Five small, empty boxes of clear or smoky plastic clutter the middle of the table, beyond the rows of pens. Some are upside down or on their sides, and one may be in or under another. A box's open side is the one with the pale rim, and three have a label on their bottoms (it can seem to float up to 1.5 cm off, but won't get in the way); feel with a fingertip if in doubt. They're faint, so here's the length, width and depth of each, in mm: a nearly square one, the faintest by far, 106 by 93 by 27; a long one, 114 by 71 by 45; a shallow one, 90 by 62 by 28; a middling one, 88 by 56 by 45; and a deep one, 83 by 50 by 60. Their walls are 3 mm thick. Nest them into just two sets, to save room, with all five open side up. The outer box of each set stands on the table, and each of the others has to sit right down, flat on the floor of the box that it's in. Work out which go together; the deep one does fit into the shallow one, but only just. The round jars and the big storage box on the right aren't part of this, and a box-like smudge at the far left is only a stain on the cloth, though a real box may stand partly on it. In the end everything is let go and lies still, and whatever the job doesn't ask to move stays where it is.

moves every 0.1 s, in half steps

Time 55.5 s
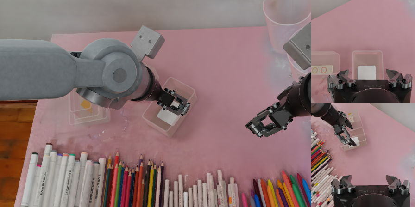C563 R508680321460588524573516566081e580567238 L463711343516597520581499441089e383582307

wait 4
L500490500
L500478500
L497468503
L495468503
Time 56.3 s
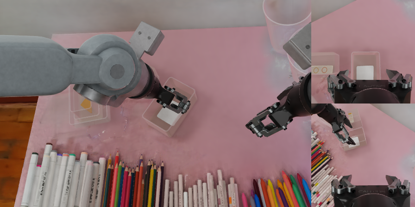C563 R508680321460588524573516566081e580567238 L463707343516597520581499441089e382580308

L473470516507498496512
L449470530513498493512
L437474531513496493509
L443486529513498493500
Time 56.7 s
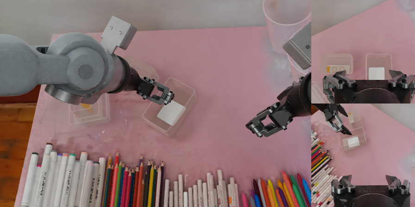C563 R508680321460588524573516566081e580567238 L455701348520594529582500443101e371575306

L443500531511498493500
L440506532509498494500
L456504522505498497500
L467510518506498499500
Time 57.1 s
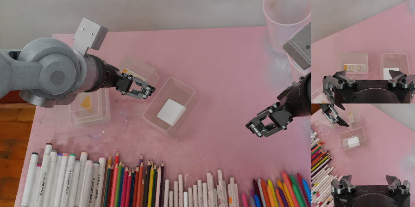C563 R508680321460588524573516566081e580567238 L446701354524591534583500444101e363575304

L476512522507498496500
L469518519505498497500
L474512520506498499500
L479510517506498499500
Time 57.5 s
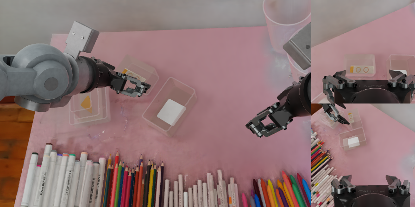C563 R508680321460588524573516566081e580567238 L442703357526589539583500444101e361576302

L482508512e486512491
L480510511504498499500e486512491
L485506514
L486506511504500499500
